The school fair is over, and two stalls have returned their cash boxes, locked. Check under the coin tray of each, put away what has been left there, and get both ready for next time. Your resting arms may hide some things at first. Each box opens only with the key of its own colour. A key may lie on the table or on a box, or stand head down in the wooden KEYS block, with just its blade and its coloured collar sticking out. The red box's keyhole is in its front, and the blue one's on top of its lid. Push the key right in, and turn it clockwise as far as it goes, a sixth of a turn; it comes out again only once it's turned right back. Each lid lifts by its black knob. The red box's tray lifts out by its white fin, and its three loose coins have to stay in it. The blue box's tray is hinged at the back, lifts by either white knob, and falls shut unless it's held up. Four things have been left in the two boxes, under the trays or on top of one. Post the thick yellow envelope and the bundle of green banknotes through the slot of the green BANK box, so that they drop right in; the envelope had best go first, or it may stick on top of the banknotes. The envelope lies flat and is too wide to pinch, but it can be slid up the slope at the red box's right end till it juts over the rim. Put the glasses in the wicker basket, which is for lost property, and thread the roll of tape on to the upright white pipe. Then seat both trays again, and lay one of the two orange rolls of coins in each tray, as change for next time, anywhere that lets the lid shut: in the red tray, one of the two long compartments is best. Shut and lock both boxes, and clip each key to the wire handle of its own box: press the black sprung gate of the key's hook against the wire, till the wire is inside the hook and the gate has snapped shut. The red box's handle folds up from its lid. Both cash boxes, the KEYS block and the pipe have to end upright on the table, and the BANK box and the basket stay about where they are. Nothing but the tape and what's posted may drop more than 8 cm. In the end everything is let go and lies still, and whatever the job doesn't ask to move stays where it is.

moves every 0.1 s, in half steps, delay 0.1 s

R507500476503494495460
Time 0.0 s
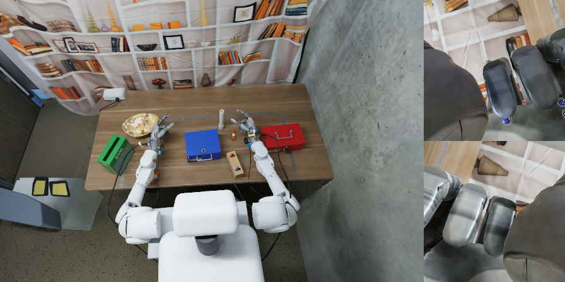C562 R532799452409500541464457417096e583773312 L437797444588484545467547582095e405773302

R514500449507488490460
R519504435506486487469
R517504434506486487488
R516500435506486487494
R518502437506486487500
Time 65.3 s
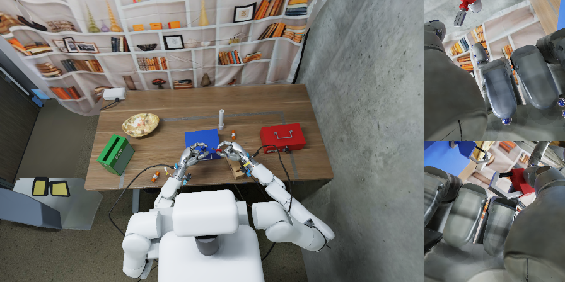C562 R508779388401515495501476403006e606758278 L488776386598487517488533594037e420776255

R558524494502514494497 L463526521521502522500
R557528491502516494497 L470528528528502527500
R557530489503518495497 L475526529529504528500
R559532490503520495497 L475526529526506528500
R559532490502522497497 L476524527526506528500
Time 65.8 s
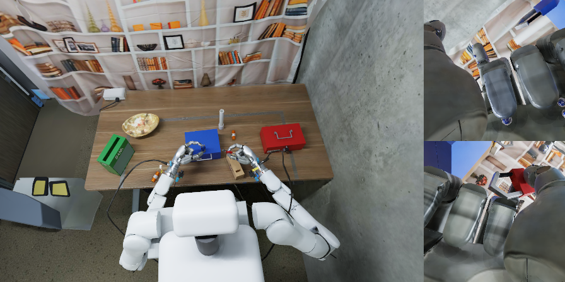C562 R522785386402519510486479403006e607754269 L482782390599506512487509599037e414777264

R559532490502522497497 L476522527526506528500
R557532489501522496497 L477522526528506527500
R557530489502522494497 L477520526528508527500
R559528490502524494497 L478518524526510528500
R557528491501524496497 L479516522526510528500
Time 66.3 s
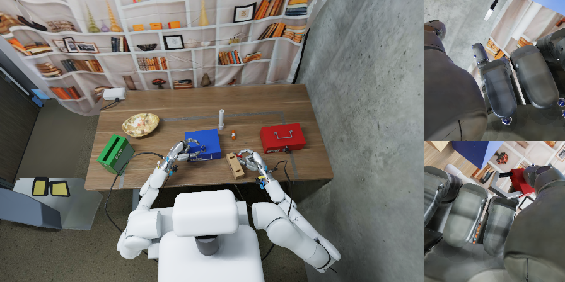C562 R537792384407522530466483408006e604753259 L478788395595529509496482598037e409777278

R557528491501524496497 L482514519525510527500
R557528491501526496497 L483514517525512527500
R559526493499526494497 L484510516525514527500
R557526491499526494497 L484508516525514527500
R559524493497528493497 L485508514525514527500
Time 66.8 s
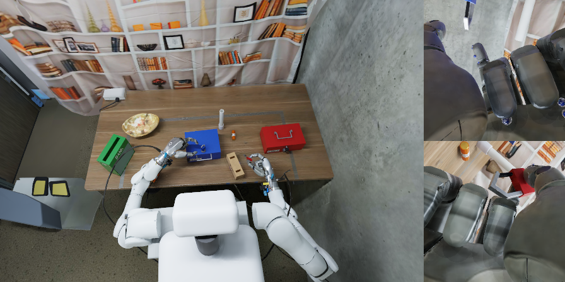C562 R551797382417526550446485417006e599753251 L475793398586550507515462591037e404774291

R558526494496528495497 L486508512523514526500
R557522496496528495497 L486504510523516526500
R558520497495528494497 L487504508522518528500
R558520497493530493497 L488502506522518528500
R557518499493530493497 L489502505522518528500
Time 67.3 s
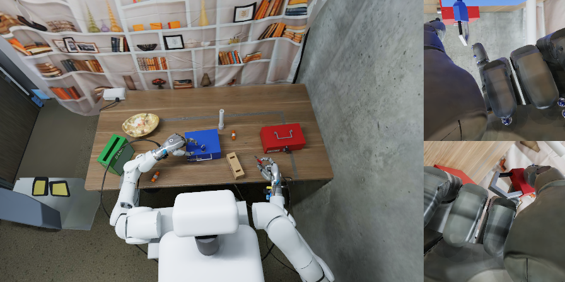C562 R566803381434533568425486435006e593753244 L472796399572569507539452579037e399768303

R554518499492528494497 L489500502520520527500
R554516499490526493497 L489500502520520527500e468460539
R556516500489526492497 L490500500520520527500e463456535
R556516500489526492497 L492504494518522530500
R556516500489524492497 L495504489518522530500
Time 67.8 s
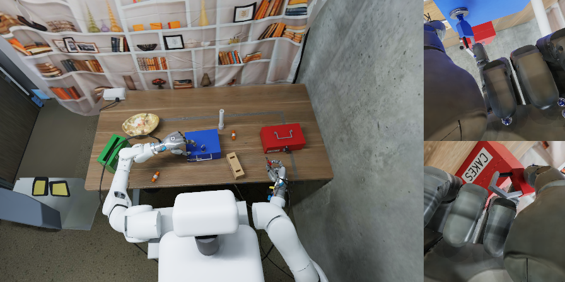C562 R581808381455543578411486456006e589754240 L469799398554584508563453562037e393760312

R557518503487522491497 L494500491519522528500
R557516506487520491497 L494500488518524527500e472454526
R557516506487520491497 L494498488516524529500e467448526
R555516505485518490497 L490506486517522531500
R555518505485516490497 L493508483515522530500
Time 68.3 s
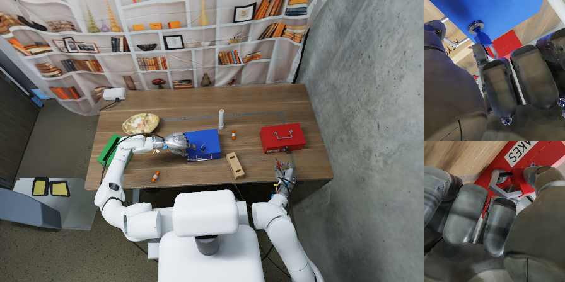C562 R594813381472555579404489473006e586756241 L466800396535593513582463543037e388752317

R557518506486514488497e485522511 L489506480514522532500
R558520504486514488497e482524515 L488504482514522532500e476452520
R552520502487512491497 L488504482514520529500e474448516
R544516504489510492497 L487510481510518527500
R537514504490508493497 L491510481507514522500
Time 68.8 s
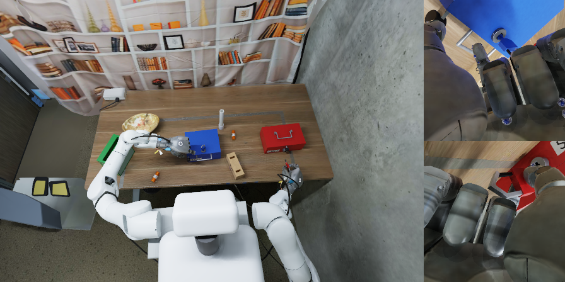C562 R607819381486566573401496486006e585760244 L463802392512597520595483525037e384743321

R519508504495504497497 L496502488505508511500
R518506503497502498497 L496502492504506508500e485470504
R519508501495502497497 L493504493505506511500e484464506
R519508501495502497497 L492506490504506512500
R515508503495502497497e493510507 L495506489502506511500
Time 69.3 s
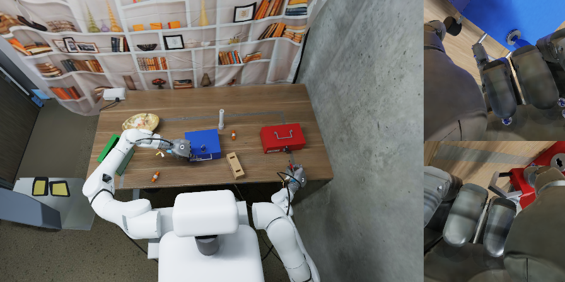C562 R613821381491570570401498489006e585761246 L461804389503597523598493518037e381738322

R513508502e491510506 L494504491501504508500
R514508500497504498497 L496502492503504507500e490476503
R514508500 L497502490504506508500e489474505
R510504502497502498497 L497502493503504507500
R506502502 L501502496
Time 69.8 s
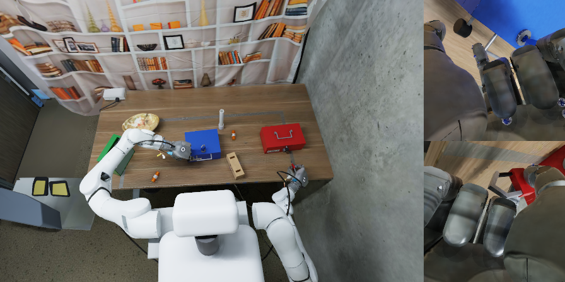C562 R616823381494573568400500492006e584763247 L459805387496597526599500514037e380734323

hold
hold
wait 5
R491506523499500502497 L511514498
R483510542498500503497 L522528496
R482508536 L520526492
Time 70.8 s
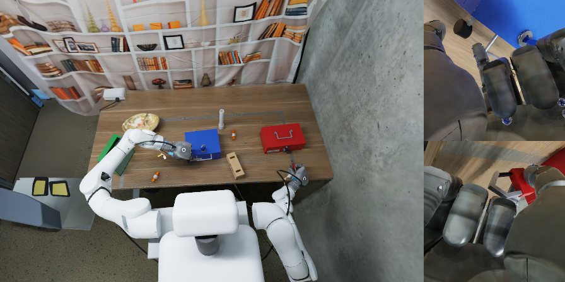C562 R615823385494574567400500492006e584764250 L461807387495596526599501514037e380735323

R485510528499500504497 L512522494
R488514528 L506520502
R485510531498502503497 L507520500e501494506
R488508524 L506516499e498490506
R491504520 L500514500
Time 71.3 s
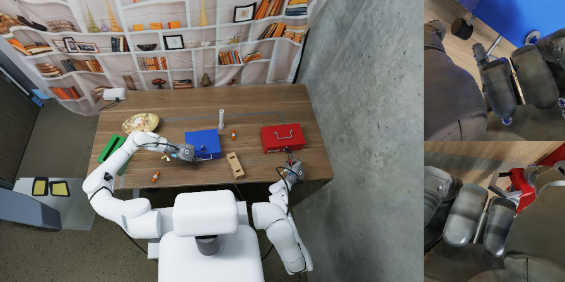C562 R613825392493574567400498493006e584769257 L463812387496596526599501514037e382736324

R494506515 L500514500
R494504515 L499512502
R494504513499500502497 L502512501
R495504514 L502512501
R494506513 L503512500
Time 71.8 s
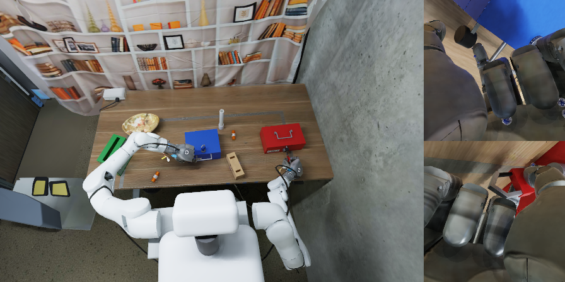C562 R612825396493574566400497493006e583771261 L463814388495596526599501514038e382736324

R494504508 L501508498
R496504502 L502504497
hold
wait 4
R498502503
R495502507
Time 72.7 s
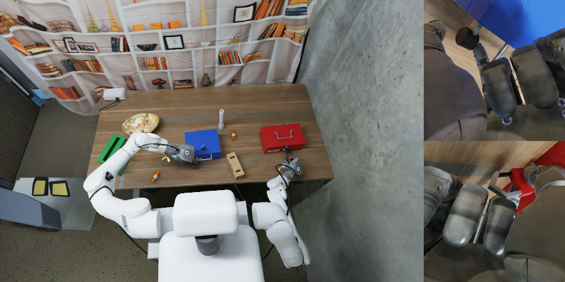C562 R611826397493575566400497493006e583772263 L463815388496597526599501514038e382737325

R496500512
R497500515
R498500513
R498500513
R498500513
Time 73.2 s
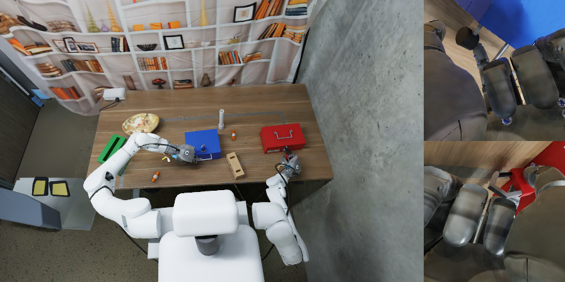C562 R610826399492575566400496493006e583773265 L463815388496597526599501514038e382737325

R498500513
R498500513
R497500515
R497500515
R499500509
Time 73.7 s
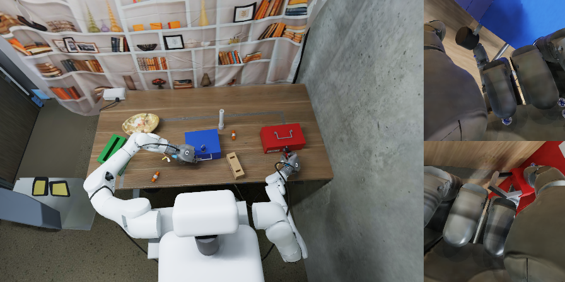C562 R610826403493575566400497493006e583774268 L463815388496597526599501514038e382737325

hold
R500500500
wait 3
R499500502
R497498505
R497498505498500516497
R498500503495500531497
R499498502495500538497
R500498500494500537497
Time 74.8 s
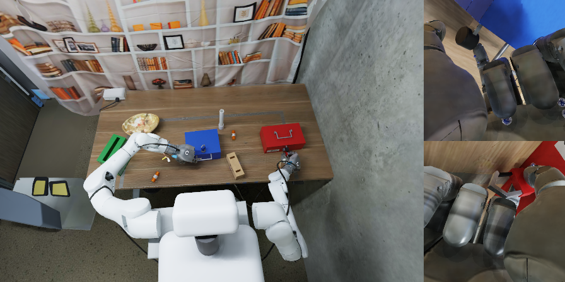C562 R610826404480574564402480493006e584773270 L463815388496597526599501514038e382737325

R500498500494500537497
R500498500494500537497
R500500500494500537497
R500500500494500537497
R500500500495500538497
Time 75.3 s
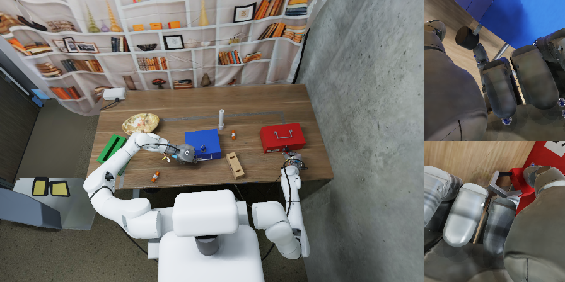C562 R610826404457568560414450495006e586773272 L463815388496597526599501514038e382737325

R500500500495500538497
R500500500494500537497
R500500500494500537497
R500502500494500537497
R500502500494502537497
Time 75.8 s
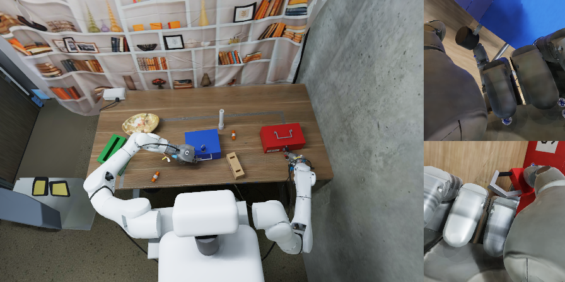C562 R610827404437553557434425498006e591771278 L463815388496597526599501514038e382737325

R500502500492502539497
R500502500492500539497e539474528
R500502500495500538497e544468524
R501502498494500537497
R500502500497500522497
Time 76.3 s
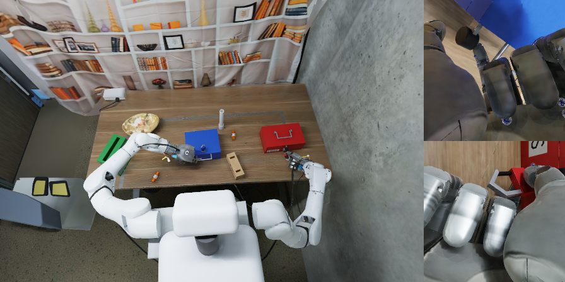C562 R610827404423533555462408503006e598767284 L463815388496597526599501514038e382737325

R500502500499500509497
R500500500500500500497
hold
hold
hold
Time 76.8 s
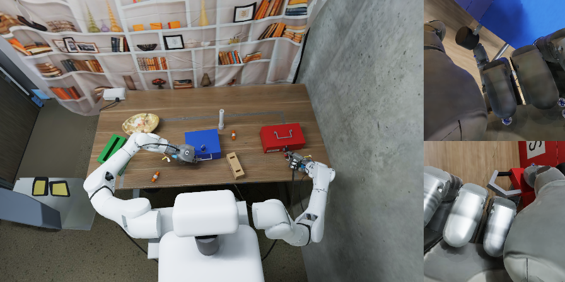C562 R610827404422531554465406503006e600766286 L463815388496597526599501514038e382737325

hold
R500500500500500500533 L500500500500500500461
R500500500500500500533 L500500500500500500461
R500500500500500500522 L499500502500500500489
L499500502500500500489
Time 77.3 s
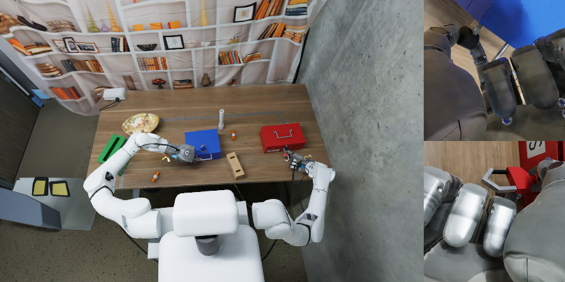C562 R610827404422531554465406503033e600766286 L463815388496597526599501514013e382737325

L499500502500500500489
hold
hold
R514496480
R529490459
R539490444
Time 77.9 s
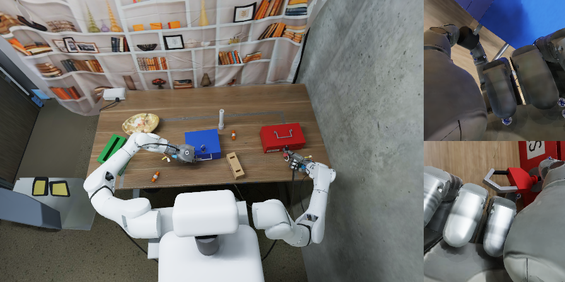C562 R612826401422531554465406503034e601764283 L463815388496597525599500514013e382737325

R540490443
R534488448500500497500e524466448
R531484456500500493500e523466450
R520478472503500478500
R502470490505498469500
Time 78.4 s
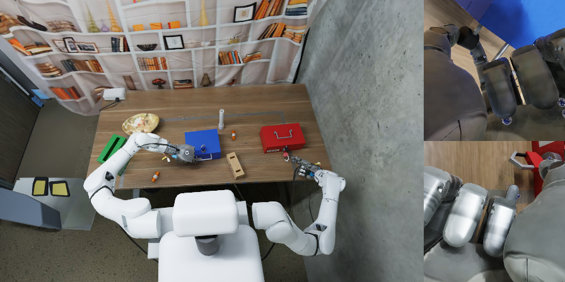C562 R619822390424535555459409502034e604759273 L463815388496597525599501514013e382736325

R489466505508496464500
R489470509509496463500 Le496488502
R483478507510496465500e490494461 Le495488504
R478482507510496465500e493492465
R479488502508496464500
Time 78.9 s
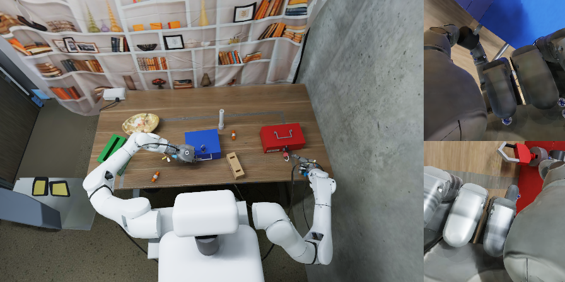C562 R618815393437553557432427494034e600760265 L463815388496597525599501514013e382735325

R475490504508496464500
R473490508508496464500
R471492506509496467500
R471492506509498467500
R471494506507498466500
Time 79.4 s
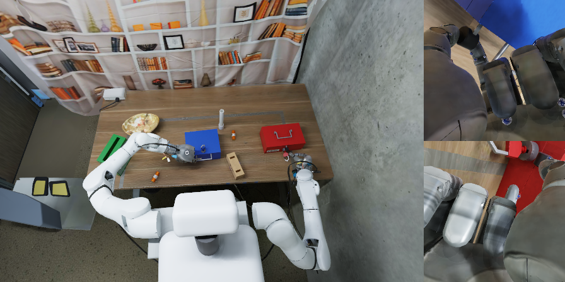C562 R615811395454564561414450488034e598760260 L463815388496597525599501514013e382735325

R467494509507496466500
R469494510509496467500
R469498510507498469500
R471502506506498475500
R475502507505498479500
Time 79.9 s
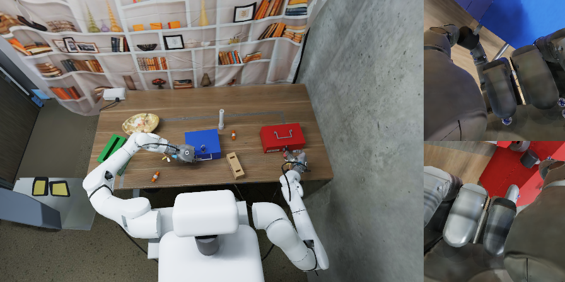C562 R610808397476571567403482485034e596761259 L463815388496597525599501514013e382735325

R485502504502498490500
R488506504502498490500
R491506506503500482500
R485510507504500481500
R484510506503500485500 Le496490502
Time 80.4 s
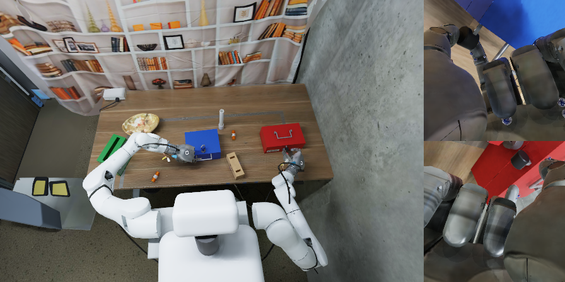C562 R607808399486570570401496484034e596762261 L463815388496597525599501514013e382735325

R490510503500500493500 Le496490502
R496506502e488508499
Re491506496
hold
hold
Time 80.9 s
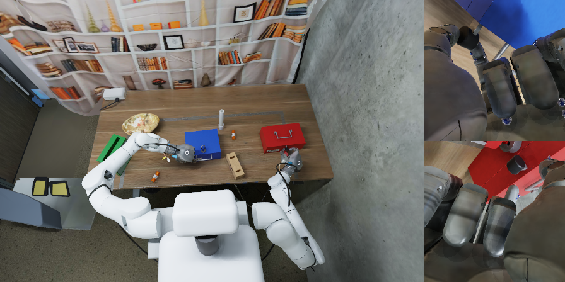C562 R606809400488570570401499484034e594764262 L463815388496597525599501514013e381734326

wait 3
R513510509
R520520517500504500500
R520520517
R508518516
R504518515e480518511
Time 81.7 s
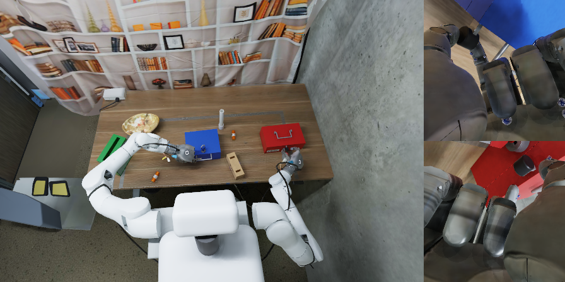C562 R609812403490571570401500486034e593766265 L463815388496597525599501514013e381734326

R502518514e479520509
R500514507
R500510507
R496512509
R496514512
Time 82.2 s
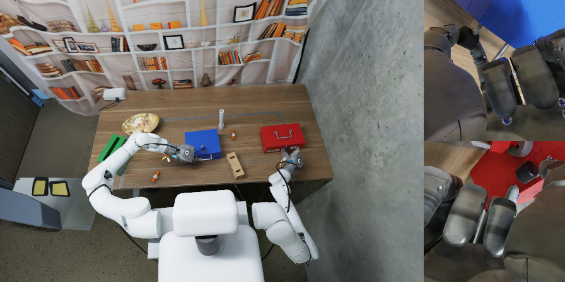C562 R609815405490571570401500486034e591768267 L463815388496597525599501514013e381734326

R498512510
R497508508
R498506503e489508502
Re490506500
hold
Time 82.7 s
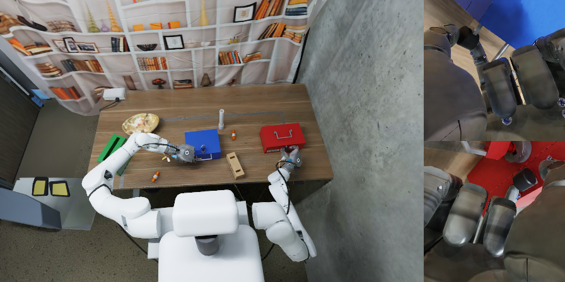C562 R609817407490571570401500486034e590770268 L463815388496597525599501514013e381734326

hold
hold
R500498500500502500465
R500500500500502500465
R500500500500500500489
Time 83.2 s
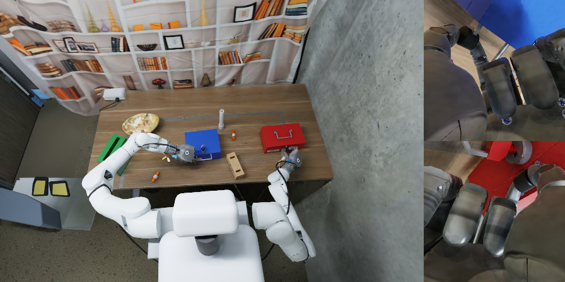C562 R609817407490571570401500486013e589770268 L463815388496597525599501514013e381734325

R499500502500500500489
R497500500500500500489
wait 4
R498476506503500500490 L499474504504500501490
R498454510504500501490 L499450509509500501490
R495432521507500500490 L498426520513500502490
R495420528509500501490 L496418527515500503490
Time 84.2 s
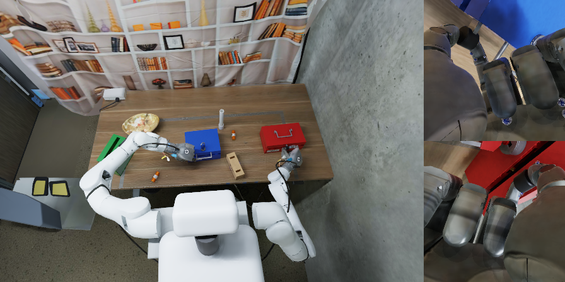C562 R609811408490570571401500487014e590770270 L463808389495595530599501514013e380731325

R494418540510500502490 L495414538518500503490
R493420544510498502490 L495414545518500503490
R492432546509498501490 L493426549516500502490
R492442543507500500490 L493436549513500502490
R491450545507500500490 L493448549512500501490
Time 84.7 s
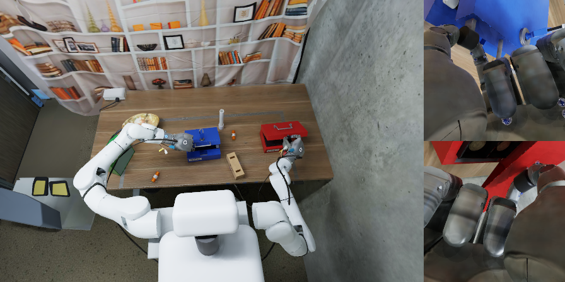C562 R608794418489565576401499487014e591771277 L462790399493591541599501515013e378724326

R491454547507500500490 L493452549510500502490
R490460549507500500490 L492458550510500502490
R489464551 L490460552510500502490
R489468554504498501490 L491466555510500502490
R488470555506498502490 L490470556510502502490
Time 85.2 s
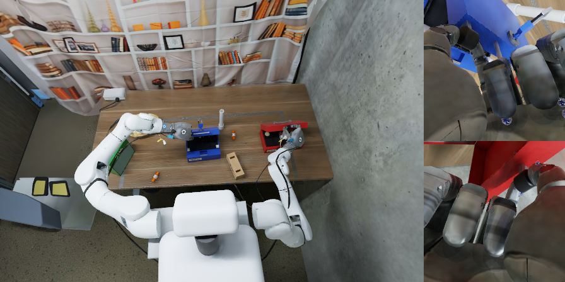C562 R607785429489561579401500487014e590773288 L460780412492586550599501515013e380721331

R487476557506500502490 L490474556510502502490e511478522
R489480558507500500490 L490478556509500501490e511478520
R487484560507500500490 L489482558509500501490
R486488558506498502490 L489486561509500501490
R485492560506498502490 L489490561509500501490
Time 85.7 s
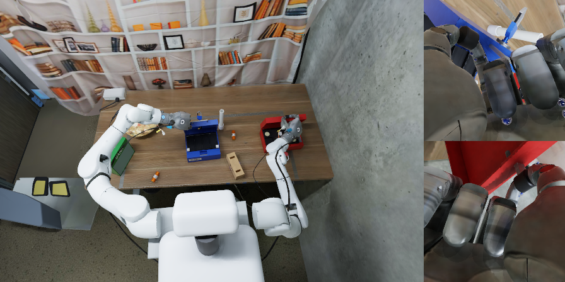C562 R605781442489557581401500487014e589773300 L458775426491581558599501514013e384718336

R486496561 L489494561510500502490
R485502563504500501490 L488500562512498501490
R486504558506500502490 L489502561510498500490
R486504537 L494502537
R488504531504498501490 L495502531504500501490
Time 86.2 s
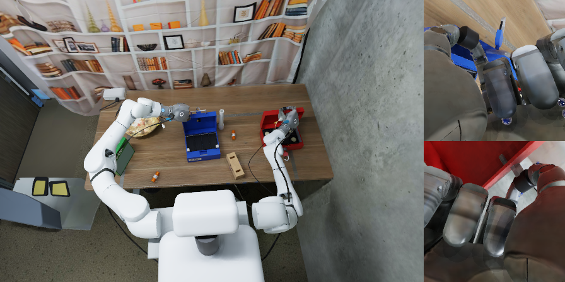C562 R604781456489553584401499487014e585772312 L456776441490576565599501514013e389717341

R487506532 L494504533
R487508532 L494504533504500501490
R488504524 L497502522
R489504519503500500490 L497502518503500500490
R488504516 L497502518504500501490
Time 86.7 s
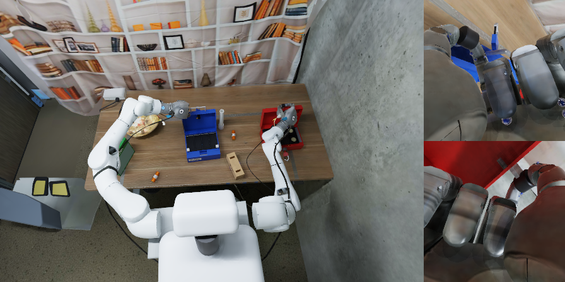C562 R603783462489552585401500487014e583772316 L455777447490573567599501514013e392718344

R488504516 L497502518
R488504516502498501490 L497500515
R488504516 L497500515503498500490
R490502515 L497500515
R489502512 L497500515
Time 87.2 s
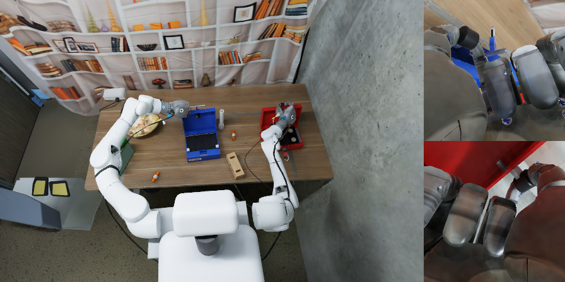C562 R603784465489551585401500487014e582771319 L454779451489572569599501514013e393718345

R490500508 L499498509
R489498505 L499496504
R490498503 L500494503
R490498503 L500494503
R490498503 L499494502
R490498503 L499494502
R490498503 L499494502
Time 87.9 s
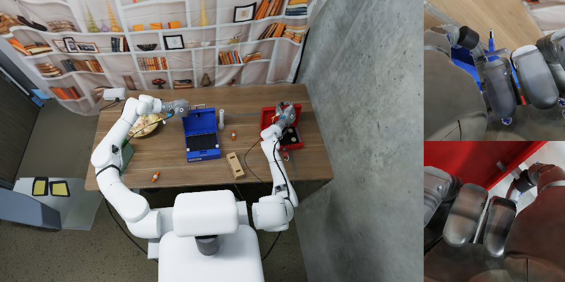C562 R602784466489551585401500487014e581771320 L454779452489572569599501515013e394718346

R493498503 L500494503
R494498501 L500496503
R494498501 L500496503
R494498501 L500496503
R496498502 L500496503
L500496503
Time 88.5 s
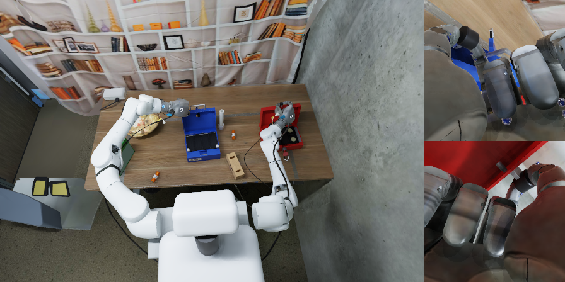C562 R601785466488551585401500487014e581771320 L454779451489572569599501515013e394718346

L502496501
L502496501
hold
R502498501503500500527
R502498501503500500527
R503498500500500500520
R509508494
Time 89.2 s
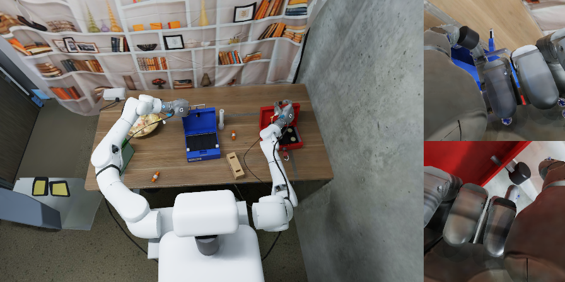C562 R600783467488550586401500486035e581771320 L454779451489572569599501515013e394718346

R506506495
R505504496
R504504498
R505490479
R507478459
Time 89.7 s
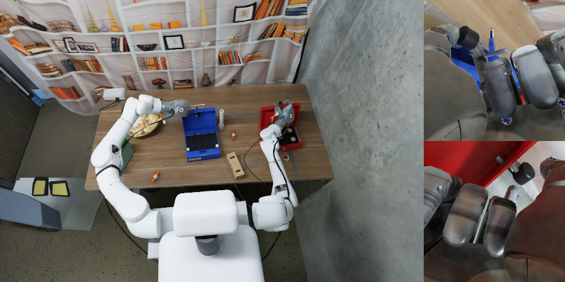C562 R601783465488550586401499486036e582772318 L454779452489572569599501515013e394718346

R504488449498500499500
R498504450496500499500
R493526451490502500500
R491532450488502499500
R487536452487500498500
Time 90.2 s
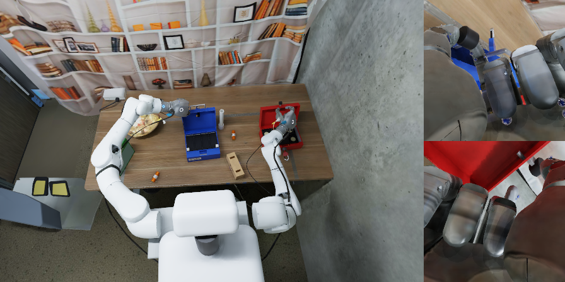C562 R601784454489554583401500487036e584773310 L454779452489572569599501515013e394718346

R487540452487500498500
R489538453488500499500
R490538451488500499500
R490540451488502499500
R490540451488502499500
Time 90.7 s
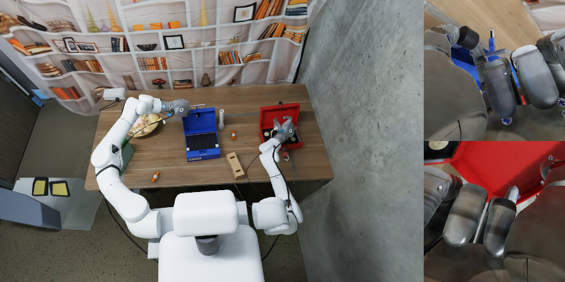C562 R598795441490564577401500488036e584775302 L454779452489572569599501515013e394718346

R487540452487500498500
R487538452487500498500
R491524471493500500500e489508480
R491522474493500500500e488508482
R492524473493500500500
